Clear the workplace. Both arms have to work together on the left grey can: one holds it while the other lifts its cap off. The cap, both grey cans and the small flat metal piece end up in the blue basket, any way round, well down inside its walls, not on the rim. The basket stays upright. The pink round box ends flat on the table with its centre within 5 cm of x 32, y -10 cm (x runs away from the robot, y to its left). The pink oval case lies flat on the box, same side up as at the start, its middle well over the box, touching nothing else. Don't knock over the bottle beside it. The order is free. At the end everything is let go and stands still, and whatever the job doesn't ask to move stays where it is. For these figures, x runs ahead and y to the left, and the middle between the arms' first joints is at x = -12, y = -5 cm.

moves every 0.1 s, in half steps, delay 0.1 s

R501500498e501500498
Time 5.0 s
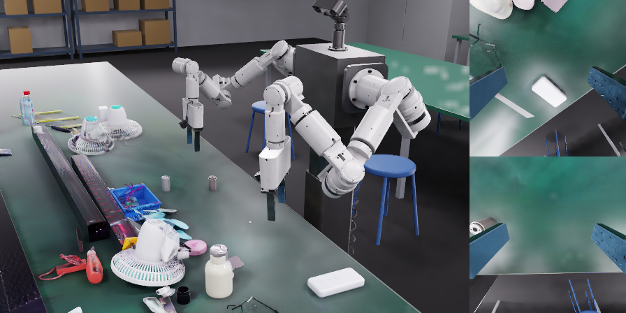C520 R457686791499600499464501593094e487648834 L528664595505600505534493594094e571628574

R498502493499506502500e499500496
R501506485500514500500e501504492
R505508481500520500500e501506485
R508512473500524500500e502508482
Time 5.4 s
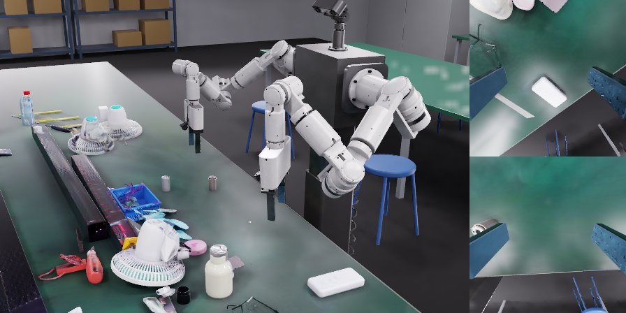C520 R458687789500600500471500596094e487649833 L528664595505600505534493594094e571628574

R510514467500526500500e504510476
R512514462500530500500e506512472
R515514459500534500500e507512470
R516516455500536500500e507512469
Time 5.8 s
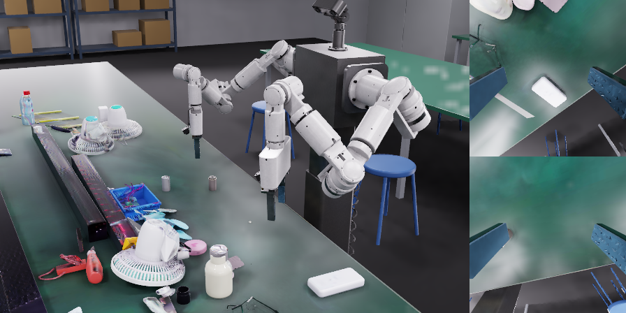C520 R462691782501600500493500600094e488651827 L528664595505600505534493594094e571628574

R517516453500538500500e508512467
R520516452499538502500e510512467
R522514453499538502500e510512467
R522514453499538502500e510510465
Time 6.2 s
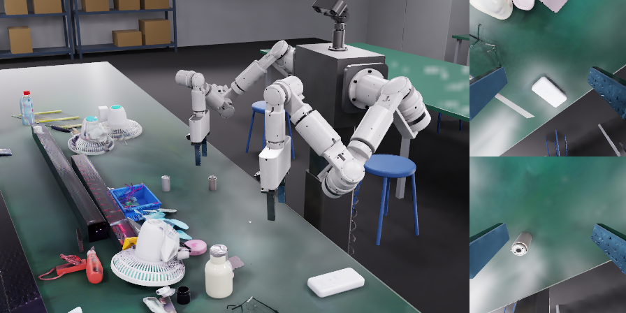C520 R466694772502600501523499597094e490653820 L528664595505600505534493594094e571628574

R521512454499536502500e510508467
R520510456499534502500e509508469
R519508460499530502500e508506471
R515506465499528502500e510504474
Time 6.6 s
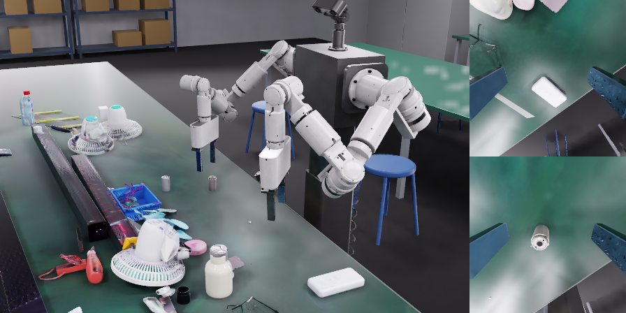C520 R472697763501600501548498588094e493655813 L528664595505600505534493594094e571628574

R513504471499524502500e508504477
R509504476499518502500e506502483
R507502481499514502500e504502489
R502500490499508502500e502500494
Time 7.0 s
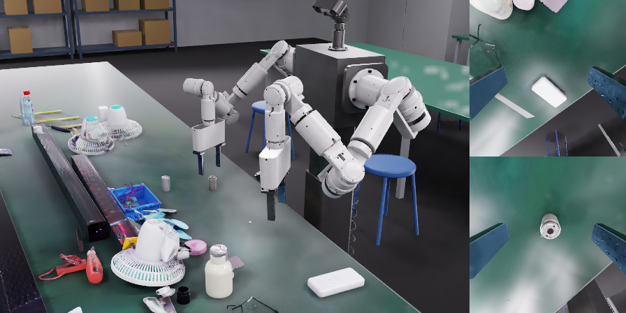C520 R475699757501600501562498578094e494656808 L528664595505600505534493594094e571628574

R497498497e500500500
R494498500
R494498500
R494498500
R496498501
hold
R498508499500500500478
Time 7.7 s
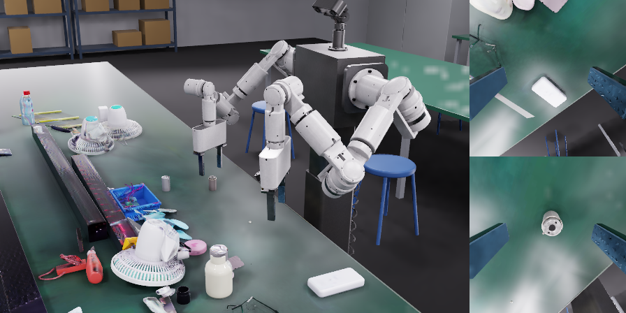C520 R476699756501600501564498577094e495656807 L528664595505600505534493594094e571628574

R501516498500500500478
R502518501498500499487
R502516501e494496521
R502514501e491492520
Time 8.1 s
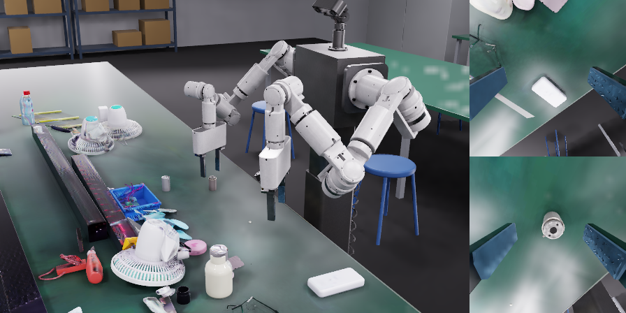C520 R476702756501600501564499577075e495657808 L528664595505600505534493594094e571628574

R500512500
R502508501
R500508500500500500476
R500510500500500500476e491492512
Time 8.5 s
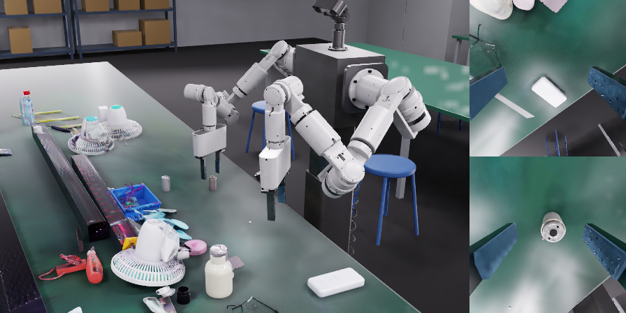C520 R476704756501600500564499577069e495657811 L528664595505600505534493594094e571628574

R502508501500502500486e491490514
R500506500
R500506500
R500506500
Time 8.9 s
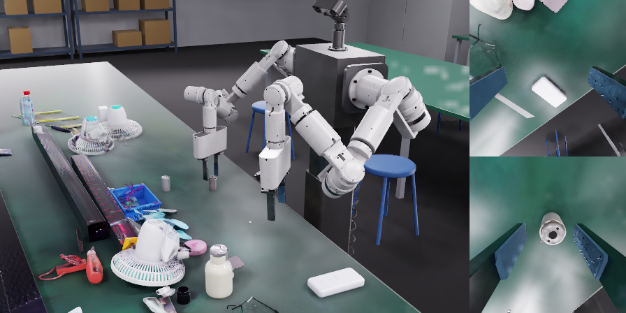C520 R476706756501600500564499577052e494656813 L528664595505600505534493594094e571628574

R500506500
R500504500
R500504500e492492510
R502504501e490490511
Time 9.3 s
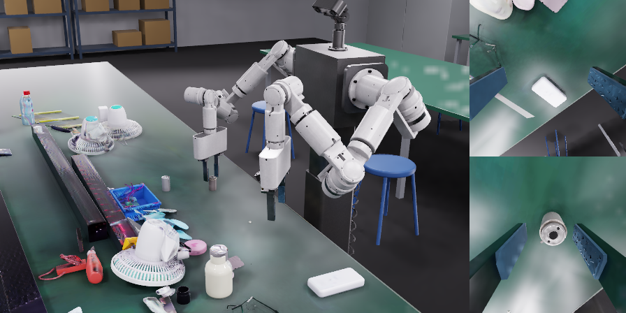C520 R476707756501600500564499576052e494656813 L528664595505600505534493594094e571628574

R500504500
R500504500
R500504500
R500506500
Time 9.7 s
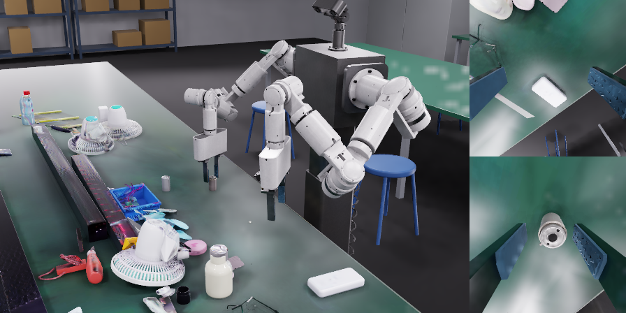C520 R476708756501600500564499577051e493655814 L528664595505600505534493594094e571628574

R500504500
R502504501
R500504500
hold
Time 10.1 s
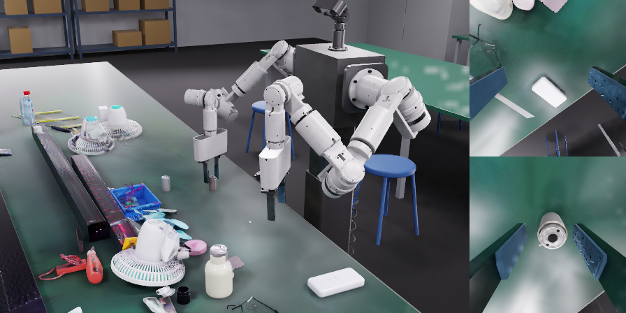C520 R477709756501600500564499576051e493656815 L528664595505600505534493594094e571628574

hold
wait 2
R500500500500500500494
R500500500500500500494
R500500500500500500489
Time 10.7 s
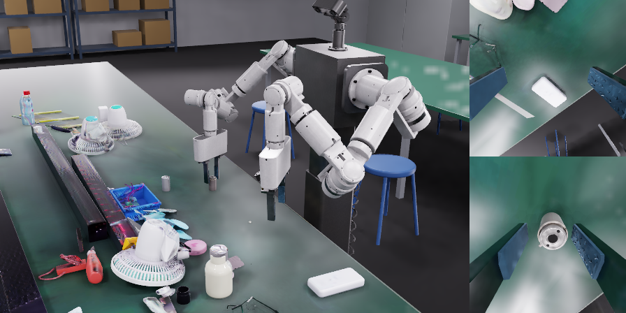C520 R477709756501600500564499576048e493656815 L528664595505600505534493594094e571628574

R500500500499500502489
R500500500500498500489
R500500500500498500489
R502502501500500500489
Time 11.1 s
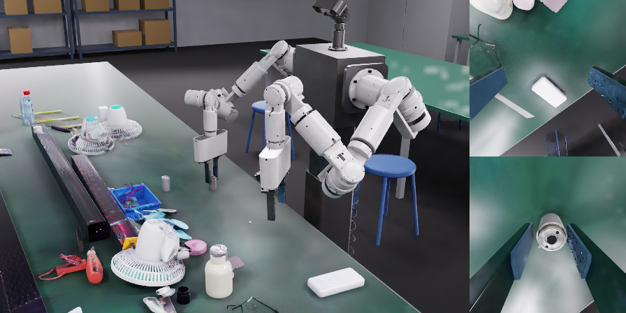C520 R477709756501600500564499577034e494656815 L528664595505600505534493594094e571628574

R500500500500500500489
R500500500500500500489
R500500500500500500494
R500500500500500500494
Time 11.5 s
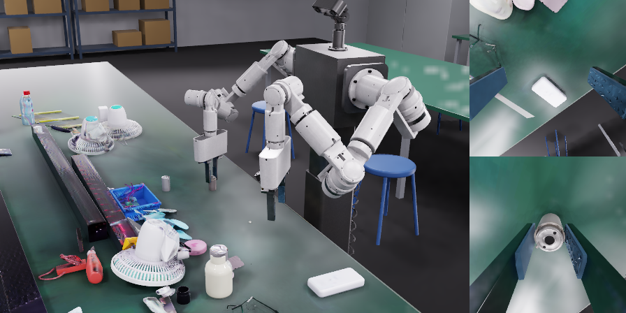C520 R477709756501600500564499577031e493656814 L528664595505600505534493594094e571628574

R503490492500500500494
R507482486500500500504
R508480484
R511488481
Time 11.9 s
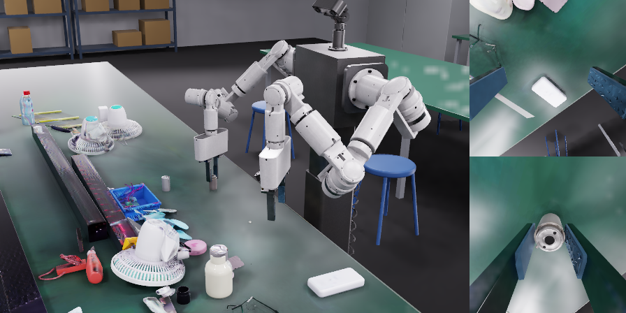C520 R478707755501600500564499577031e493655813 L528664595505600505534493594094e571628574

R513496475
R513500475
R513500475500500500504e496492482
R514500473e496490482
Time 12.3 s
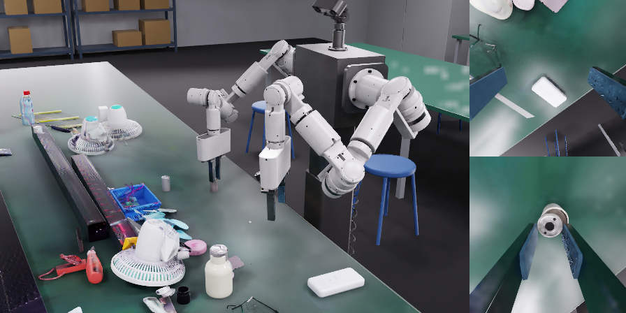C520 R480706750501600500564499577026e494655808 L528664595505600505534493594094e571628574

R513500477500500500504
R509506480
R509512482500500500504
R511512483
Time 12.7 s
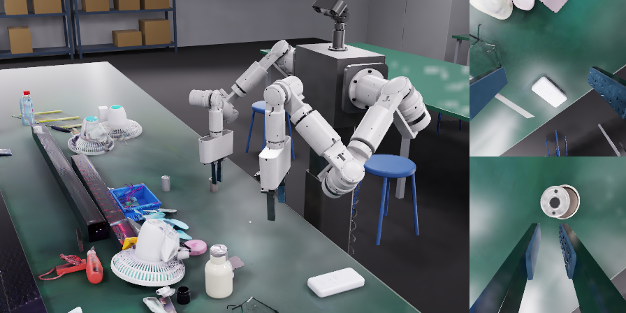C520 R483707745501600500564500577019e494654805 L528664595505600505534493594094e571628574

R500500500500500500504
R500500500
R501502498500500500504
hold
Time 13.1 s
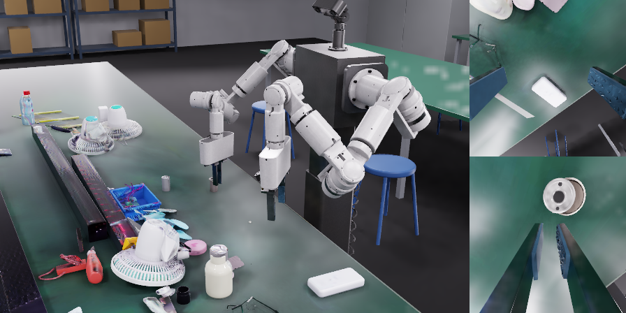C520 R483707744500600500564500577013e494654804 L528664595505600505534493594094e571628574

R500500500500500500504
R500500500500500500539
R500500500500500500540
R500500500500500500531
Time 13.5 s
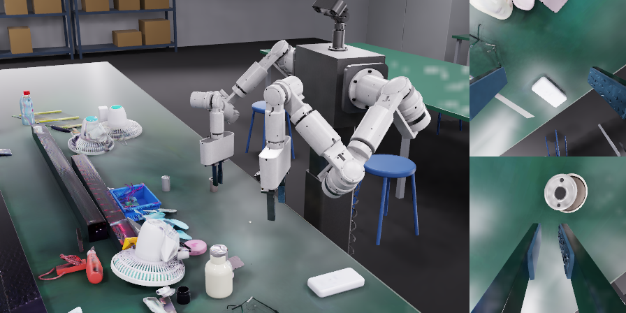C520 R483707744500600500564500577032e494654804 L528664595505600505534493594094e571628574

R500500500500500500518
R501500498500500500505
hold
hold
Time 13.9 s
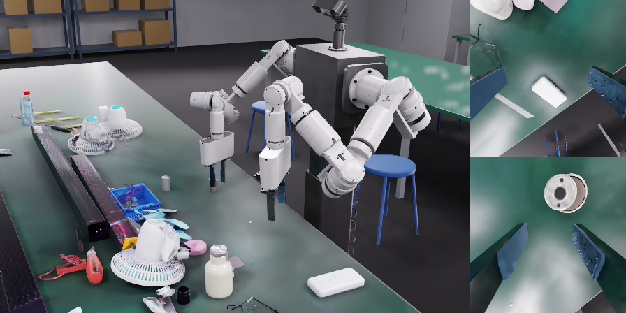C520 R483707744500600500564499577049e494655804 L528664595505600505534493594094e571628574

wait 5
R503502510500500500512
R504504518500500500512
R504504518502500501506
R499504515
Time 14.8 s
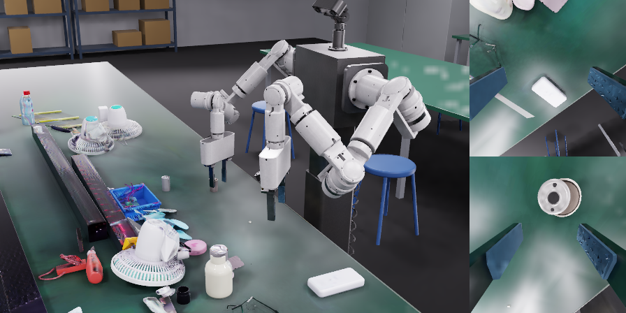C520 R483708746500600500564500577061e495655806 L528664595505600505534493594094e571628574

R495504513
R493506512
R493506512
R492504510
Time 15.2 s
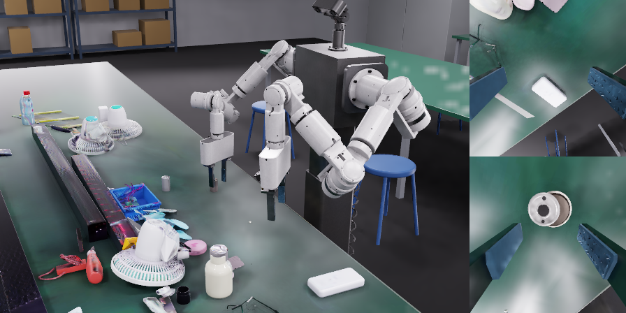C520 R483709749500600501564499577062e494655808 L528664595505600505534493594094e571628574

R493504508
R495504507
R497502508
R496502505
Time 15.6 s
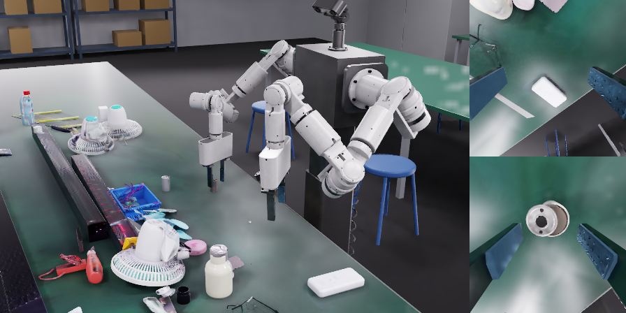C520 R482710750500600501564499577062e494656810 L528664595505600505534493594094e571628574

R494504504
R496504505
R497502503
R497502503e492494510
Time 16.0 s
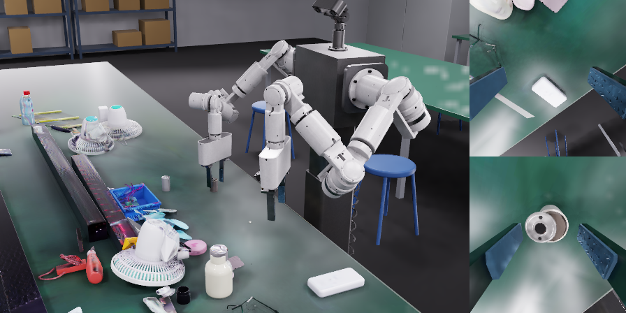C520 R481710751500600501564499577062e494656811 L528664595505600505534493594094e571628574

R497502503e492494510
R497502503
R497502503
R497502503
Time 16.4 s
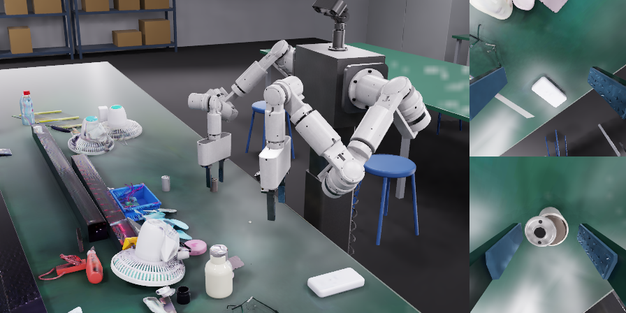C520 R480711752500600501564499577062e493655812 L528664595505600505534493594094e571628574

R497502503
R497502503
R497502503
R497502503
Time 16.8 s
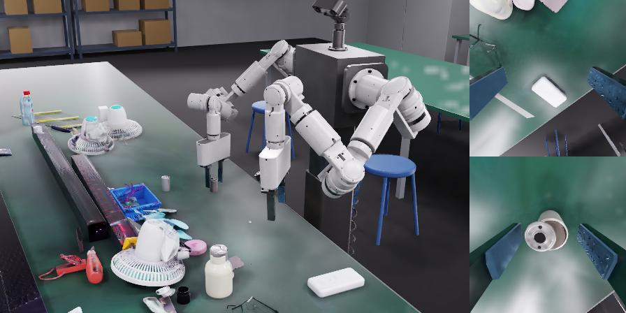C520 R479711752500600501564499577062e493655813 L528664595505600505534493594094e571628574

R497502503
R497502503
hold
hold
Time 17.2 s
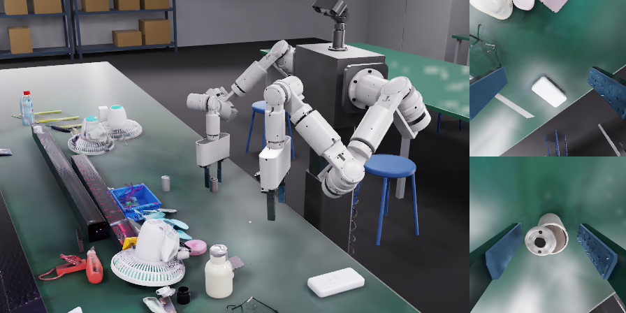C520 R479712753500600501564499577062e493655813 L528664595505600505534493594094e571628574

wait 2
R500500500500500500495
R500500500500500500495
R500500500500500500495
R500500500500500500495
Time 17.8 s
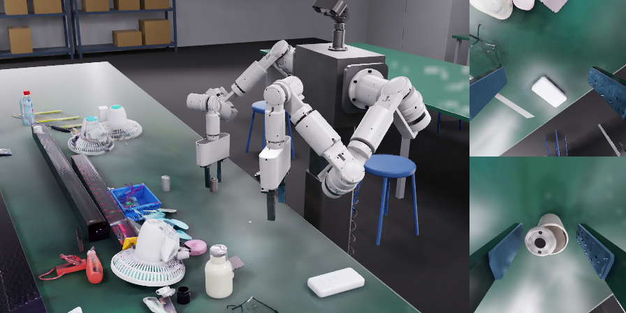C520 R479712753500600501564499577058e493655813 L528664595505600505534493594094e571628574

R500500500500500500495
R500500500500500500495
R500500500500500500495
R501500498500500500495
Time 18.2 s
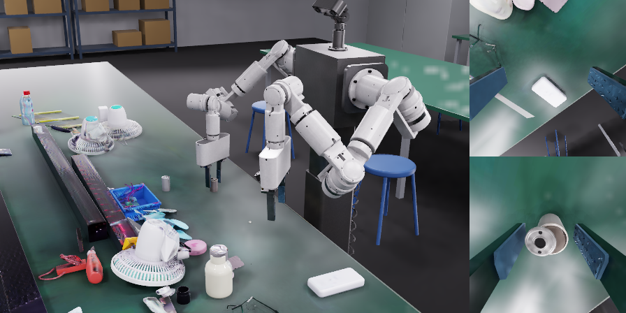C520 R479712753500600501564499577052e493655813 L528664595505600505534493594094e571628574

R500500500500500500495
R500500500500500500495
R500500500500500500495
R500500500500500500495
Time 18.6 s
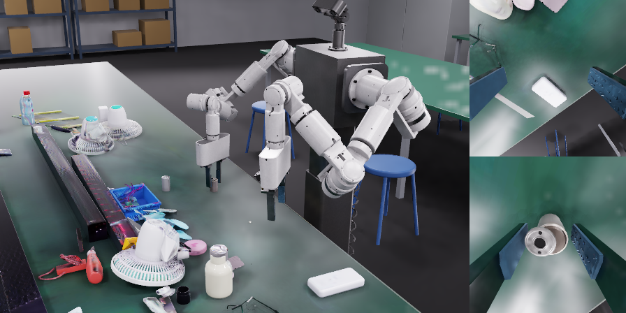C520 R479712753500600501564499577047e493655813 L528664595505600505534493594094e571628574

R500500500500500500495
R500500500500500500495
R500500500500500500495
R500500500500500500495
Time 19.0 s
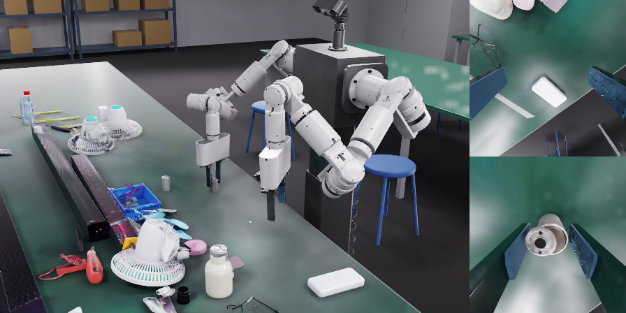C520 R479712753500600501564499577041e493655813 L528664595505600505534493594094e571628574

R500500500500500500495
R500500500500500500495
R500500500500500500495
R500500500500500500495
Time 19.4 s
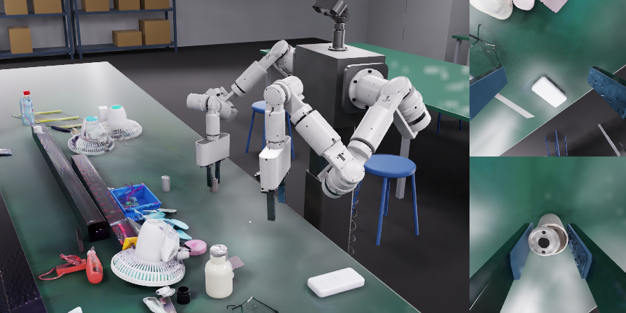C520 R479712753500600501564499577036e493655813 L528664595505600505534493594094e571628574

R500500500500500500495
R500500500500500500495
R500500500500500500495
R500500500500500500495
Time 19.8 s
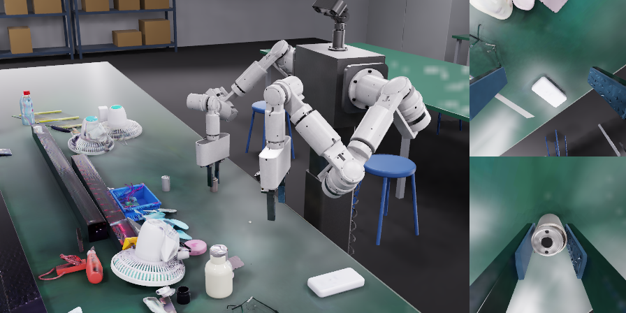C520 R479712753500600501564499577031e493655813 L528664595505600505534493594094e571628574

R500500500500500500495
R500500500500500500495
R500500500500500500507
hold
hold
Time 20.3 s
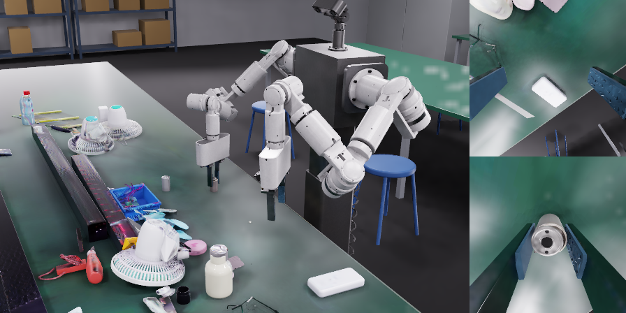C520 R479712753500600501564499577031e493655813 L528664595505600505534493594094e571628574

hold
R505494491500500500504
R512488483
R516486480
R513488481
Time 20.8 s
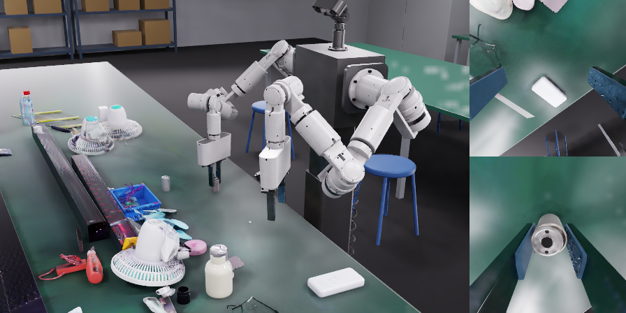C520 R481710750501600501564499577031e493655811 L528664595505600505534493594094e571628574

R513496481
R516504480
R516508478
R516508478
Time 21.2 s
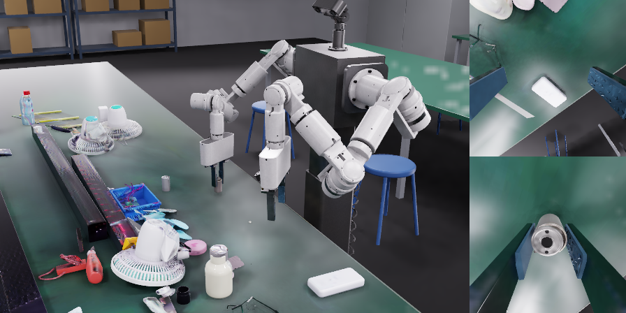C520 R484710746500600501564499577031e494655807 L528664595505600505534493594094e571628574

R511504487
R503506497
R500508500
R500506500500500500514
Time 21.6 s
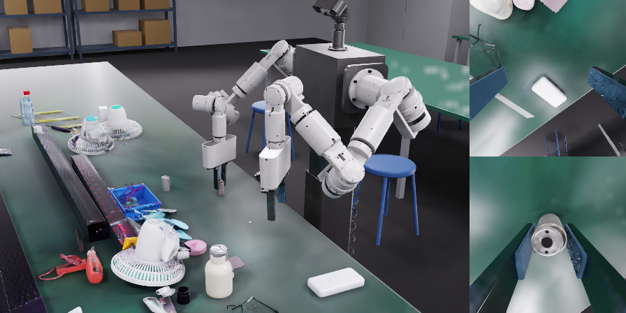C520 R485711744500600501564499577031e495655805 L528664595505600505534493594094e571628574

R500502500500500500511
R500500500500500500505
hold
hold
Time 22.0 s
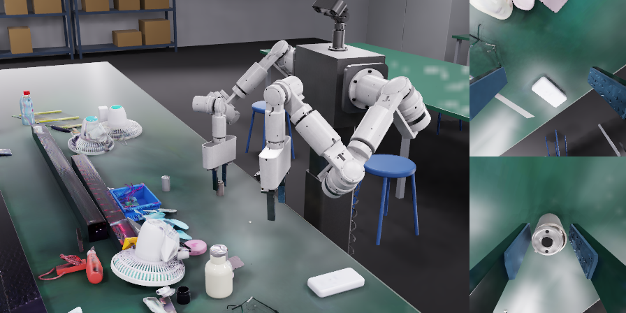C520 R485711744500600501564499577042e495655805 L528664595505600505534493594094e571628574

hold
R500488500
R500476500
R500472500
R500482500
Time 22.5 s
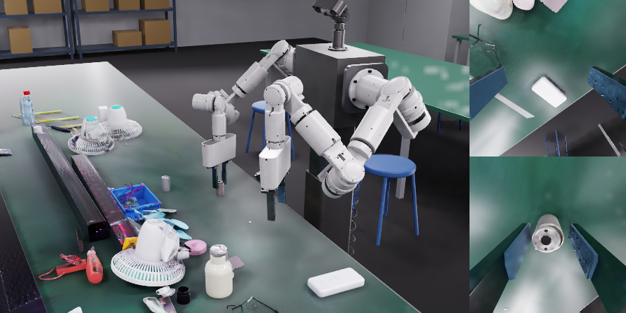C520 R485709745500600501564499577042e494655805 L528664595505600505534493594094e571628574

R500482500
R500476500
R500472500
R500472500
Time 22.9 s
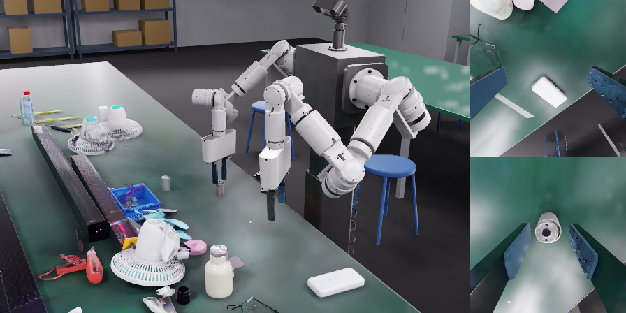C520 R485704745500600501564499577042e493653804 L528664595505600505534493594094e571628574

R500478500
R500490500e488486504
R500498500e492490505
hold
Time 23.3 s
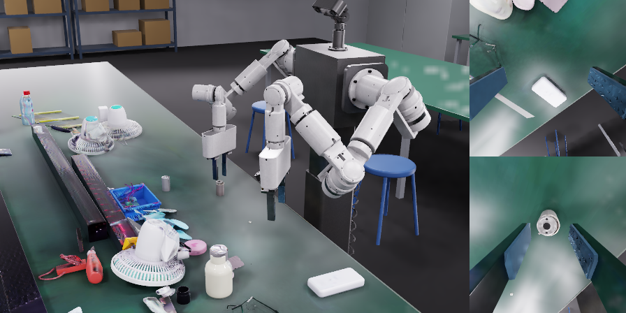C520 R485700745500600501564499577042e491651803 L528664595505600505534493594094e571628574

hold
hold
L496504505502502501500e499502502
L487514523506506502500e495508507
L473528545512510502500e493518514
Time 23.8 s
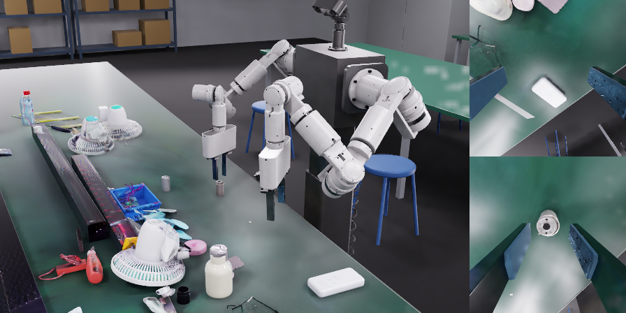C520 R485700745500600501564499577042e491650803 L528665596504600506535493593094e571629574

L460544568518516504500e487526523
L453554589521520508500e486536531
L448562609524522509500e486542539
L443568626530526511500e485548546
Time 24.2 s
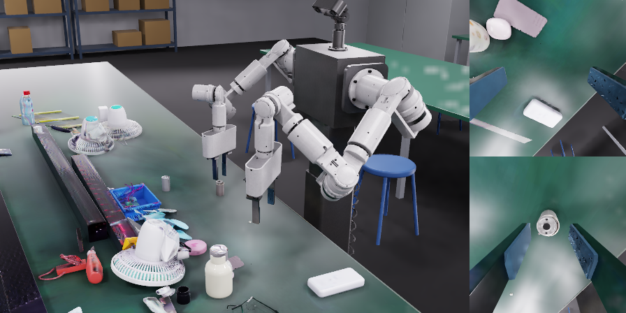C520 R485700745500600501564499577042e491650803 L519674612501598519547483586094e569635579

L440572642533528514500e487552553
L441572655532526516500e489554560
L444570665534526519500e491556565
L448566671534526523500e494556568
